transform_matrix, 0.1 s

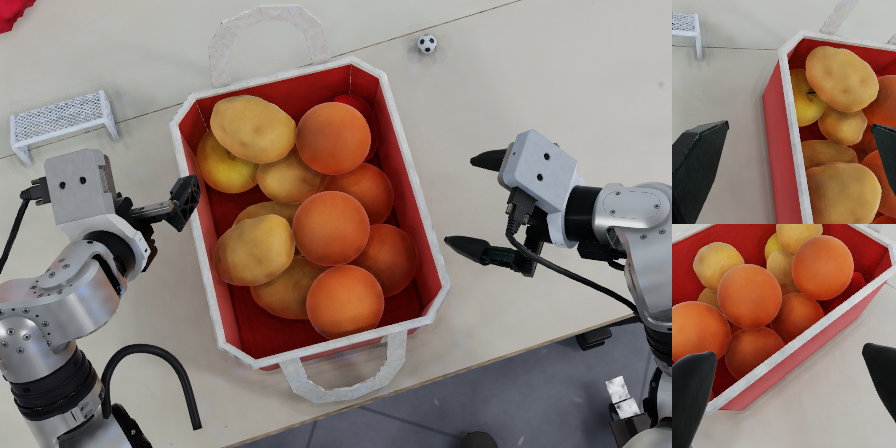R 307 -142 175, 45 73 -51, 83 -55 -6, 81. L 379 144 173, 71 -34 -62, -12 -92 38, 81. Camera 74 33 927, 30 -6 -95, -21 -98 0
right matrix: 0.328 0.830 0.451 0.307 0.394 -0.554 0.733 -0.142 0.858 -0.063 -0.509 0.175; gripper: 0.081
left matrix: 0.695 -0.119 0.709 0.379 0.194 -0.919 -0.344 0.144 0.693 0.376 -0.615 0.173; gripper: 0.081

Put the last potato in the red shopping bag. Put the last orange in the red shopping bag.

done
